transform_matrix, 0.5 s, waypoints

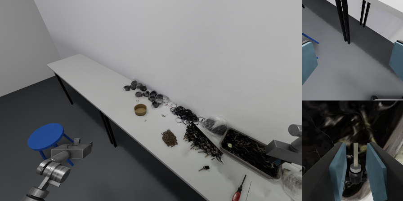R 397 -692 69, 1 0 -100, -39 -92 0, 20. L 480 397 111, 72 0 -69, 0 -100 0, 82. Base. Camera 72 1 812, 75 0 -66, 0 -100 0
right matrix: 0.920 -0.391 0.010 0.397 -0.391 -0.920 -0.004 -0.692 0.011 0.000 -1.000 0.069; gripper: 0.020
left matrix: 0.689 0.002 0.725 0.480 -0.002 -1.000 0.004 0.397 0.725 -0.005 -0.689 0.111; gripper: 0.082
base: 0.000 0.000 0.000

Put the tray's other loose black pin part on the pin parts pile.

right matrix: 0.920 -0.392 0.010 0.396 -0.392 -0.920 0.001 -0.693 0.009 -0.005 -1.000 0.049; gripper: 0.000
left matrix: 0.687 0.001 0.727 0.481 -0.002 -1.000 0.004 0.397 0.727 -0.004 -0.687 0.110
